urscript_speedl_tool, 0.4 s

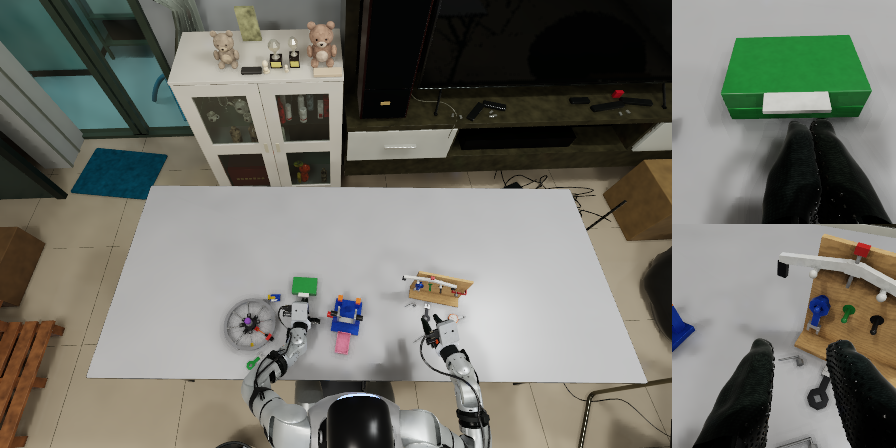R 279 1008 248, -26 38 89, 96 -1 29, 28. L -105 1151 349, 6 37 93, 100 0 -7, 0. Camera 1169, 0 87 49, 100 0 0

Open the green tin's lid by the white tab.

speedl(in_tool([0.000, 0.000, 0.000, 0.00, 0.00, 0.00]), a=5) # right
rq_move(161) # right
speedl(in_tool([0.083, 0.001, 0.005, -0.01, -0.08, 0.01]), a=5) # left
rq_move(255) # left
